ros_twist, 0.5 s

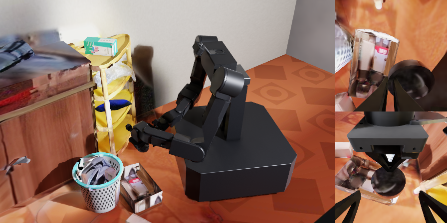R 471 29 285, 77 41 -49, 57 -78 25, 90. L 531 67 266, 7 -26 -96, -83 -56 9, 8. Base. Camera 611 1583 1538, -13 -82 -56, -99 16 0

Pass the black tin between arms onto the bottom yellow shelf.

right_twist: {linear: {x: 0.047, y: 0.018, z: -0.025}, angular: {x: -0.01, y: -0.01, z: -0.01}}
right_gripper: {position: 0.092}
left_twist: {linear: {x: 0.000, y: 0.000, z: 0.000}, angular: {x: 0.00, y: 0.00, z: 0.00}}
left_gripper: {position: 0.000}
cmd_vel: {linear: {x: 0.000, y: 0.000}, angular: {z: 0.000}}
